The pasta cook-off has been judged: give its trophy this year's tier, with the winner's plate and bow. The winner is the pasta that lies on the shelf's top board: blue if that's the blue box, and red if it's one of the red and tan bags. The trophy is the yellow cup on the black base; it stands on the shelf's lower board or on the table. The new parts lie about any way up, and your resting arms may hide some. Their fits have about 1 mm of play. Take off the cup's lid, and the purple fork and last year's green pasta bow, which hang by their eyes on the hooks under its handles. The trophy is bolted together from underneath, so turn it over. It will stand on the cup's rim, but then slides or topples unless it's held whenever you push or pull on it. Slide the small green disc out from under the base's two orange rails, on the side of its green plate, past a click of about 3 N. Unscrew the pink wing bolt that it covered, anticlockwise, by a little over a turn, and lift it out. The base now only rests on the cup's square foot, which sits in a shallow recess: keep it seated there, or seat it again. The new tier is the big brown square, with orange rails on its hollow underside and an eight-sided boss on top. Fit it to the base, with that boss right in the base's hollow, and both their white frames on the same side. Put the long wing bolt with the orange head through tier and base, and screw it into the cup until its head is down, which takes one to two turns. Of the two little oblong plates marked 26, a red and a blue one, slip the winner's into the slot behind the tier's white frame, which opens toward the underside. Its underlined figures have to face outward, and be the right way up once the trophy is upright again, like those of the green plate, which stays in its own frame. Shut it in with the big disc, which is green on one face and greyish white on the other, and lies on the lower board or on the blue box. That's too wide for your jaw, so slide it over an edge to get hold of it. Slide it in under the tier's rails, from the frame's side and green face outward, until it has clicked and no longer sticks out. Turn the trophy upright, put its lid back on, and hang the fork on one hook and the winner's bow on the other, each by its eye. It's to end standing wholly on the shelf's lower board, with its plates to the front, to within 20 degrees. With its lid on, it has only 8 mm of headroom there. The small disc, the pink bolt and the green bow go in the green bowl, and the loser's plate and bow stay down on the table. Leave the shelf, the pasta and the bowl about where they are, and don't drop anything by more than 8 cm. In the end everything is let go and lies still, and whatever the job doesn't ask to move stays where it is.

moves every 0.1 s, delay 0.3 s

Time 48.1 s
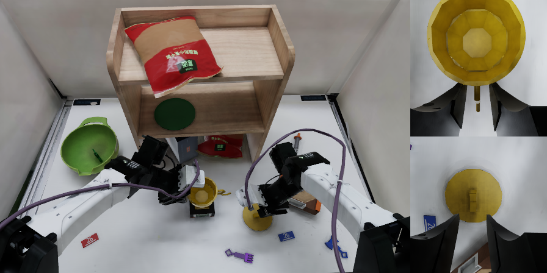C556 R545696315454588485469500595036 L488686322570571505506501400029

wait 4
L501499499501500500470
L501499499501500500470
L500499499501500500480
L499499500501500500494
L500499500501500500494
L499499500500500500494
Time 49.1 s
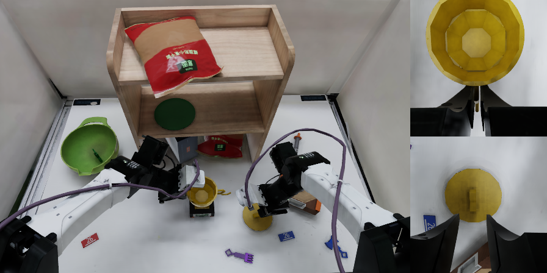C556 R545696315454588485469500595036 L488686322570571505506501400006

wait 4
R486490495495507507540 L500493500
R473479491490515514540 L500487500
R458465488482525524540 L500477500
R448452488477533531515 L500467500
R446444492476538536511 L494457501501491498494
R447440495476540538500 L488449503502483496494
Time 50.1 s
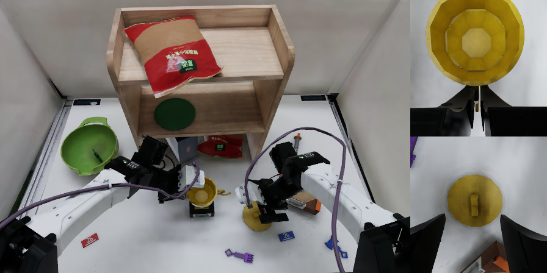C556 R541694313446583483479507597078 L487686322570572505507500400006

R452443496474540539500 L478447503501470491494
R455446499472540540500 L470451504499460487494
R458446507472540542500 L466459503495452480494
R460443513473542543500 L469463505494449475494
R462439517472545546500 L479458509494449467494
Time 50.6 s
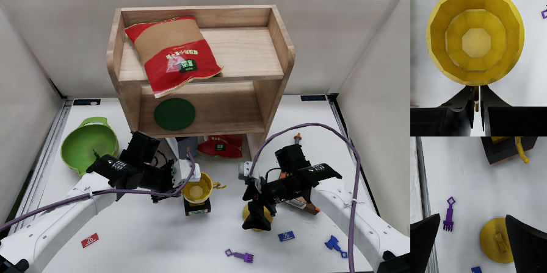C556 R525679309415553496518535592088 L481672319569570519527500404006

R463433521472549550500 L485450513496450461494
R467429526471554554500 L492442516496454453494
R472424532470560557500 L496438517497458448494
R479421538469564561500 L503434518496464443494
R487418543469568564500 L508431518495469440494
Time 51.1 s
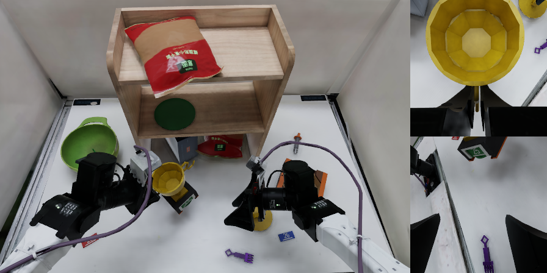C556 R516674309406531516533564570088 L469665314565557550570479432006

R500420548471567563500 L516430522493475438494
R513426552474565560500 L522429525491480436494
R526438553479558552500 L532439530489485441494
R534452549483551543500 L540449533488490445494
R533463540491537531500 L545463533489493455494
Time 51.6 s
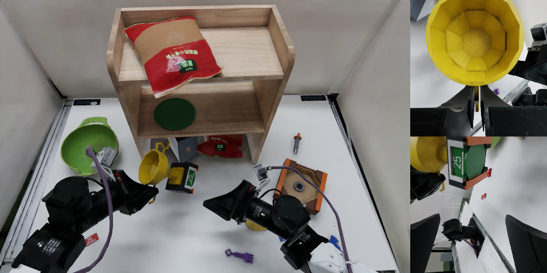C556 R504662314422507562523596517088 L470653316562526574562425475006

R527469529497526521500 L544474534490494463494
R518472519502516514500 L536480530494494472494
R512473512504511510500 L530476525499494476494
R509474510505508508500 L518469520504494481494
R507474508506507508500 L509471516505495486494
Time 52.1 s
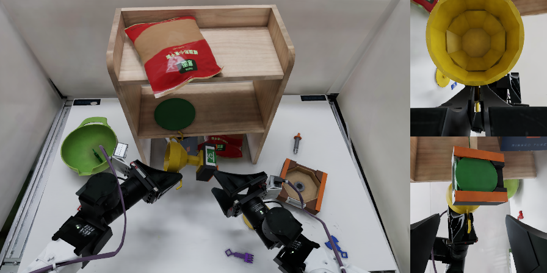C556 R510656324450504587497600494088 L487655324566521573527404504006

R506477507505506506500 L503473513506495490494
R504484504504504504500 L501474511507496492494
R503492502502502502500 L501475510507497493494
R501497500 L501475510507497493494
L502475509507498494494
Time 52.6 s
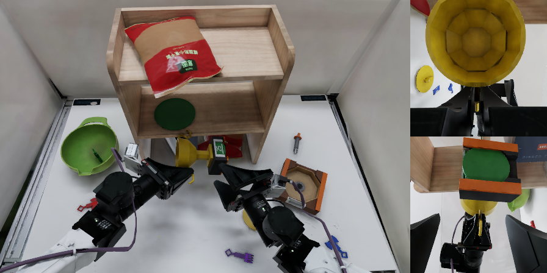C556 R512650326457497590490600498088 L491654327565516574516402507006

R499502498 L502476507508498495494
R499502499 L502476505508499495494
R499502499 L502477503507500496494
R499502499 L502479501506501497494
R499502499 L502486500504501498494
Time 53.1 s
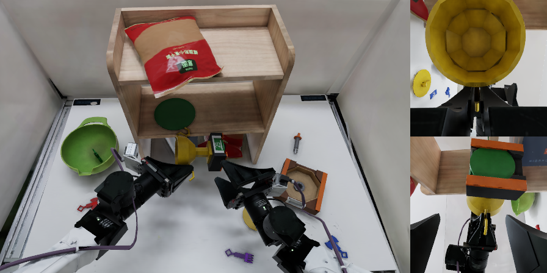C556 R512649327458496590489599499088 L490653329563514577514401506006

R500502499 L501494498
R500502499 L500502497
R499502499 L500504497
R499502499 L500504497
R499502499 L500504498
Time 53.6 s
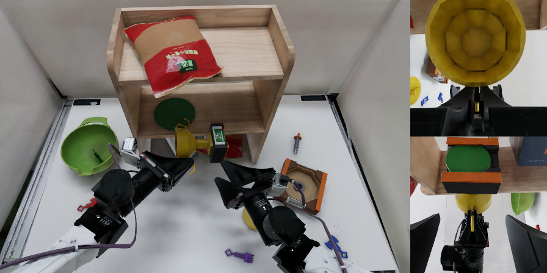C556 R512649327458496590489599499088 L491647330563507577510400500006

R500502499 L500504498
R500502499 L500504498
R500502499 L500504498
R500502499 L499504499
R500502500 L499505499
L499505499
R501502500 L499505500
L499504500
L499503500
L499503500
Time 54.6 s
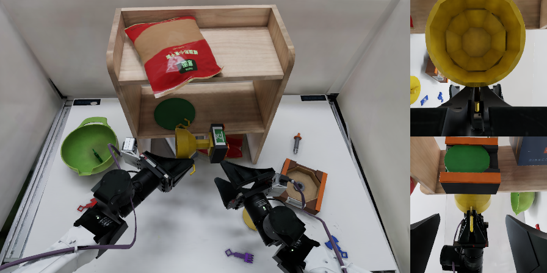C556 R512649327457496590489599499088 L491647330563507577510401501006

L500502500
L500502499
R497500510500499501500 L500502499
R495499519500498501500 L500502500
R493498523500497502500 L500502500
R491493525501497503500
R490484521503497505500
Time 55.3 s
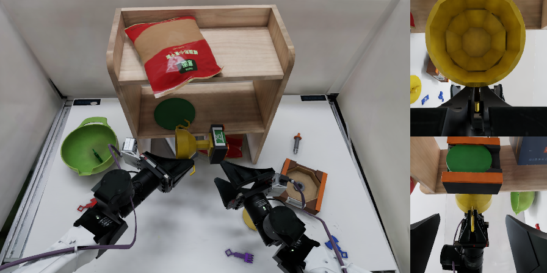C556 R512650327456497590490599499088 L491647330563508577510401501006

R490481517504497506500
R493482514504498505500
R494484513504499505500
R495485513503500504500
R494485515503500504500
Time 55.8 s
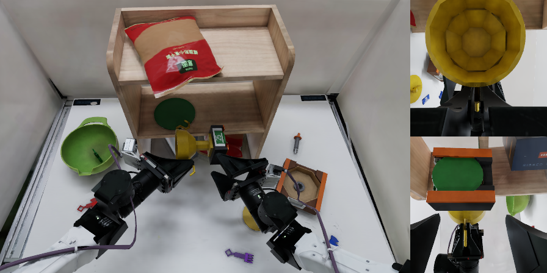C556 R509652334454500589491600496088 L491647330563508577511401502006

R495486516503501504500
R496487516503501504500
R499488514503502504500 L501500498
R500488511502502504500 L502500497
R501488510502502504500 L503500496
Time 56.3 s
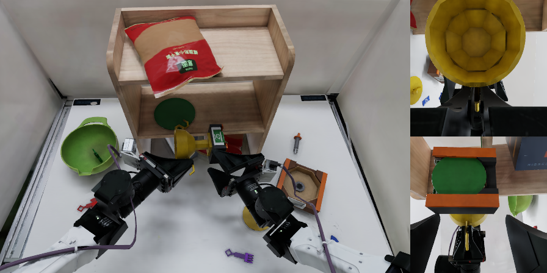C556 R507652336452499588491600496088 L490647331561508579511401502006

R501488510502502504500 L503500496500503500494
R501488510502502504500 L503500496
R502489509502503503500 L503500496
R503490507502503503500 L504501496500503500494
R505492506502503502500 L505502495500503500494
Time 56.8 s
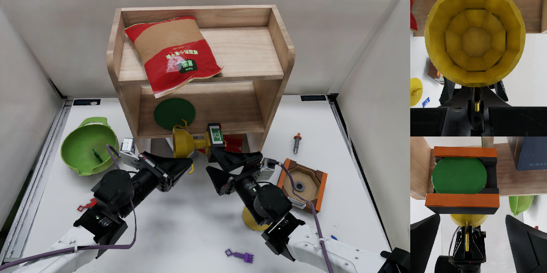C556 R506651337451498587490599497088 L490647331561508579511401501006

R505493505501503502500 L505503495499503501494
R505496505501503502500 L505504495499503501494
R505497505500503501500 L505505495498503501494
R505497504500503501500 L505506495498503501494
R505497504500503501500 L504506495498503501494
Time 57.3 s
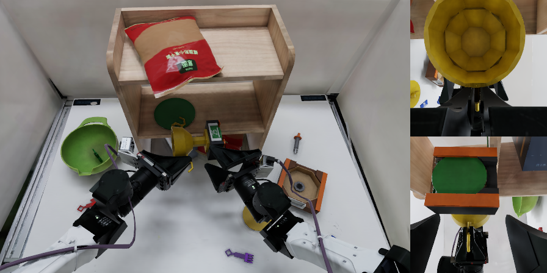C556 R505650338451496587489599498088 L489646331560506579509400500006

R505498504 L504506495499503502494
R505498504 L504505495499503502494
R505498504 L504506495499503502494
R505498503 L504505495499503502494
R505498504 L504506495499503502494
R505498504 L504506495499503502494
R505498504 L504506495499503502494
R504498503 L504506495499503502494
R505498503 L504506495499503502494
R505498504500503501460 L504506495499503502494
R505498504500503501460 L504505495499503502494
R504501503500503500460 L504504495499503501494
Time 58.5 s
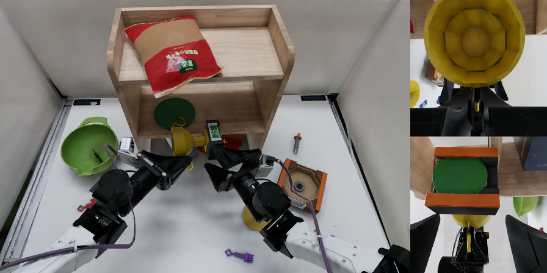C556 R505649338451496587488599498088 L489646331560506580509400500006

R504498502501502501460 L504508495498503503494
R504498502501502501460 L504509495498503503494
R503497501501502500466 L503511496497503504494
R503500501500502499487 L503508496498502502494
R503500501 L503507497497502502494
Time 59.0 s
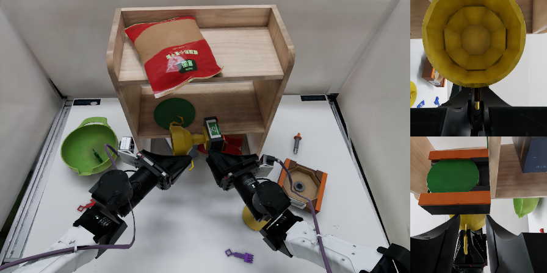C556 R505649338451495587487599498012 L490645331561504579509400499006

R503499501 L503507497497502501494
R503499501 L503507497497502501494
R503499501 L503506497498502501494
R504499501 L503506497498502501494
R504499501 L503506497498502501494
R503499501 L503506497498502501494
R503499501 L503506497498502501494
R503499501 L503506497498502501494
R503499501 L503506497498502501494
R504499501 L503506497498502501494
R503499501 L503506497498502501494
R503499501 L503506497498502501494
R503498501 L503506497498502501494
R503499501 L503506497498502501494
R504498501 L503506497498502501494
R503498501 L503506497498502501494
R505499497501502499540 L503506497498502501494
R507499493501502499540 L503506497497502501494
R507500492501502499540 L503505497498502501494
R508498490502499499540 L503506497498502501494
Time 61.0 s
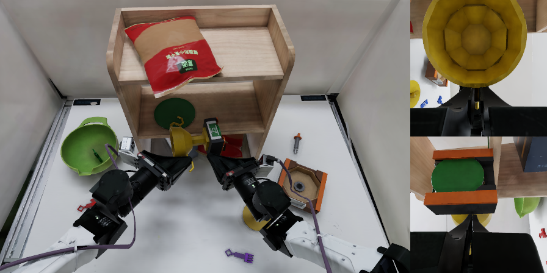C556 R505649338451496587487599497006 L490646331561505579510400499006

R509499488502497498540 L502505497
R507502488502495497535 L501503498
R507506489502492495512
R508507491502490493506 L499498501
R506509492502491493500 L499497501
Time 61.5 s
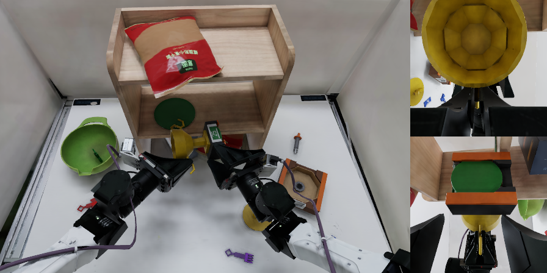C556 R508646338452493587485599500082 L491648330562508578512401501006

R504510492501494493500 L499497502
R501511492501496494500 L498498502
R500511492501497494500 L498498502
R500511492501498494500 L498498502
R500511492501498494500 L498498502
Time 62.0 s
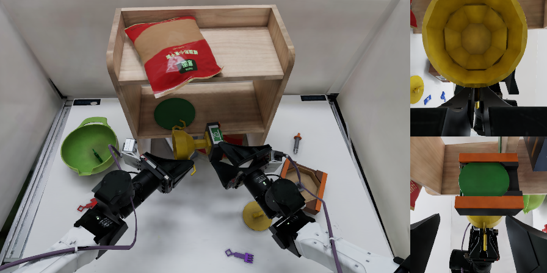C556 R510645338446492584486599501088 L491648330563508577512401501006

R500510493500499495500 L498497503
R499509495500499496500 L498496504
R498508497499499497500 L497495505501497498494
R498507498 L496495505501497499494
R498506498 L496494505501497499494
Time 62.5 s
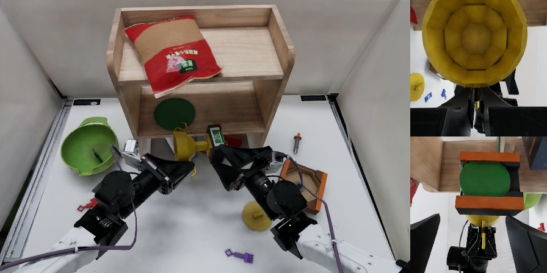C556 R511646336445492583489599502088 L492649329565509576512401501006

R498506499 L496494505501497499494
R498505499 L496493505502497499494
R498504499 L497493505502497499494
R498504499 L497493505502497499494
R498504499 L497493505502497499494
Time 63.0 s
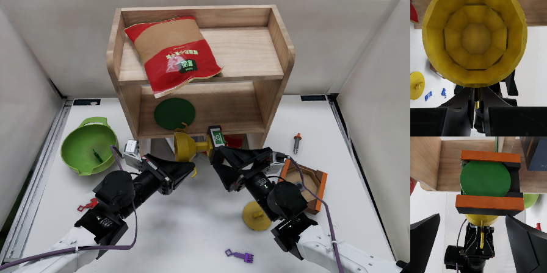C556 R511646336445492583490599503088 L492649329565510576512401502006

R498504499 L497493505502497499494
R498504499 L497493505502497499494
R498503499 L497493504502497499494
R498501499 L497493504502498499494
R498500499 L497494504502498499494
R498499498 L497494504502498499494
R498499498 L499494502
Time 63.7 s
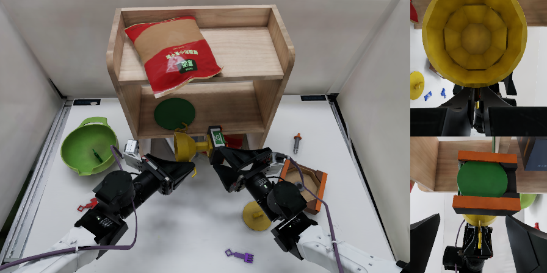C556 R511648336445494584491600501088 L492649329565510576512401503006

R498499498 L499494502
R498499498 L499494502
R498499499 L499495502
R498499499 L499496502
R498499499 L499497502
R498499499 L499498502
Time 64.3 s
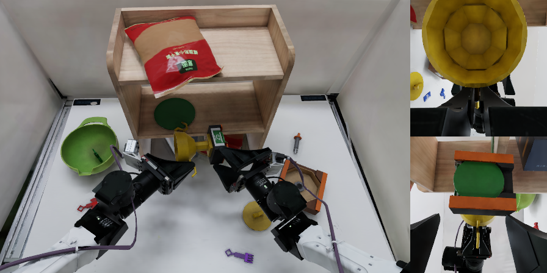C556 R511648336445494584492600501088 L492649329565509576511401502006

R499499499
R499499499
hold
hold
hold
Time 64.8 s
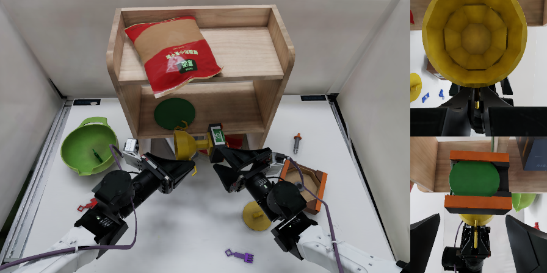C556 R511648336445494584491600501088 L492648329565507576510401501006

hold
R499500498
R499502498499500501500
R499503497498501501500
R499503497
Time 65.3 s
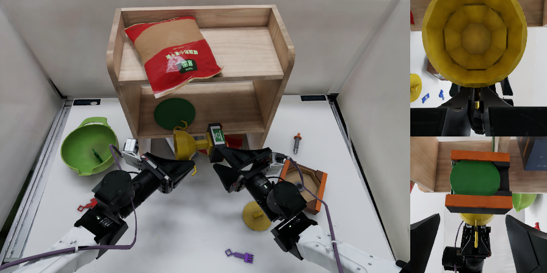C556 R511647336445494584491600501088 L492648329564507576510401501006

R500503498498502502500
R500503498498503502500
R501501499499503502500
hold
R501498503
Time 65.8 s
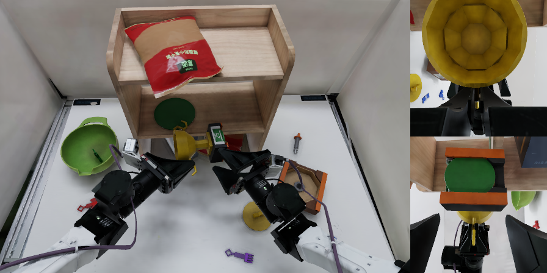C556 R510649335445495584490599499088 L492648329564507576510401501006

R500497505
R499498506
R498497507
R498494507
R498491508
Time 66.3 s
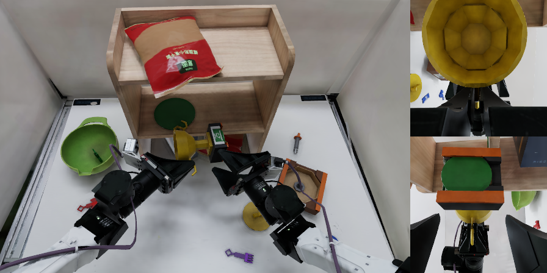C556 R510650335446496584489599498088 L492648329564507576510401501006

R497488508502502502500
R496485509503502502500
R496484510503501502500
R496483510503502502500
R496484510503502502500
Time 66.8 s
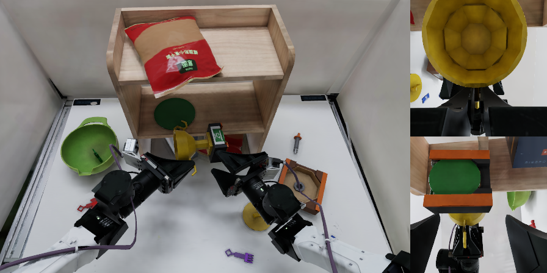C556 R509653336446499584491599496088 L492648329564507576510401501006

R495484510503501502500
R495484511503501502500 L501500498
R495484512503501502500 L502501497
R496485509503501502500 L503501496
R497485507503501502500 L504501495
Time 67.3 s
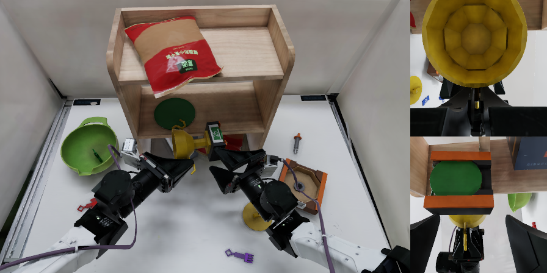C556 R508653338446498584491599496088 L491647330562507578510401501006

R499485506503501502500 L504501495
R499485505503502502500 L504501496
R499485506503502502500 L504501496
R499486505503502502500 L504501496
R500489505502502501500 L504502496
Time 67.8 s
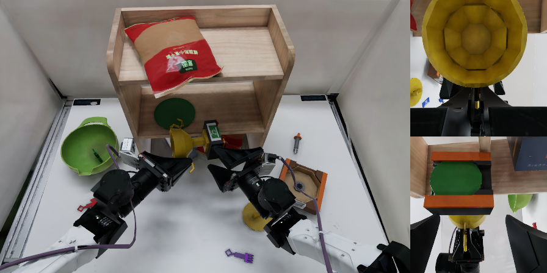C556 R507652339446498584491599496088 L490647331561507579510401501006

R501494504 L504505495499503501494
R502497503 L504506495499503502494
R502500503 L504507495499503502494
R502500502 L503507495499503502494
R502500502 L503507495499503502494
